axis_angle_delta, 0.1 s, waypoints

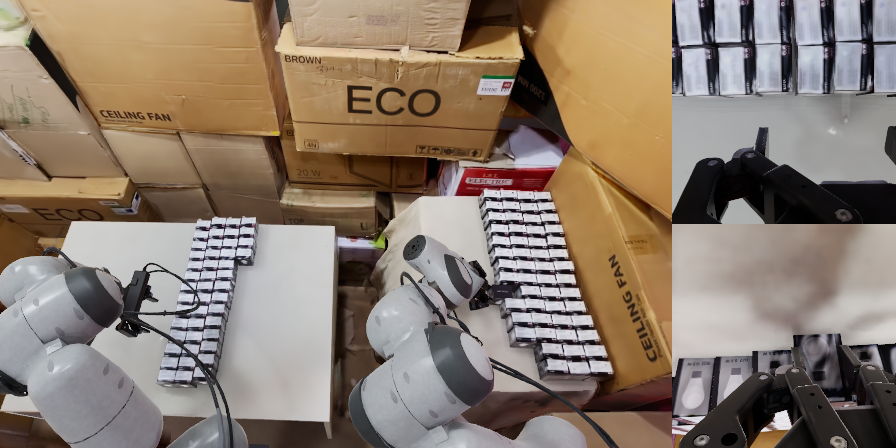R 464 -356 242, -4 -70 -71, 100 -6 0, 32. L 403 603 118, -1 -34 -94, -100 3 0, 87. Camera 27 41 1381, 49 2 -87, 4 -100 0

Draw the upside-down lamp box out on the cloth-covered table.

right position: 0.1 2.1 0.8; rotation: 0.93 0.07 0.37 0.4; gripper: 3.0
left position: 0.1 0.0 0.0; rotation: -1.00 -0.04 -0.09 0.7; gripper: 8.8
